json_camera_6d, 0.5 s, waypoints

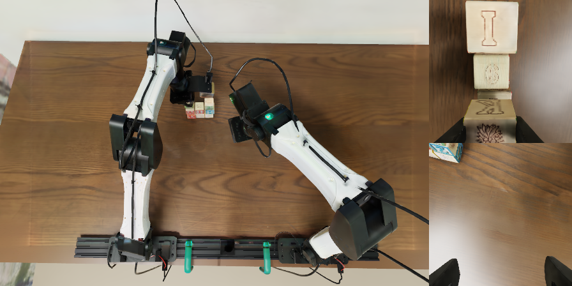R 90 -48 809, -9 -5 99, 97 -25 8, 60. L -83 -139 892, 20 34 92, 2 93 -35, 30. Camera 896, 0 -33 -94
{"right": {"position": [0.090, -0.048, 0.809], "rotation": [-0.244, -0.967, -0.072, 0.965, -0.249, 0.076], "gripper": 0.060}, "left": {"position": [-0.083, -0.139, 0.892], "rotation": [0.980, -0.085, -0.180, 0.016, 0.935, -0.354], "gripper": 0.030}}

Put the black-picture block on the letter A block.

{"right": {"position": [0.090, -0.048, 0.809], "rotation": [-0.244, -0.967, -0.072, 0.965, -0.249, 0.076], "gripper": 0.060}, "left": {"position": [-0.083, -0.129, 0.913], "rotation": [0.981, -0.090, -0.169, 0.016, 0.916, -0.400], "gripper": 0.000}}
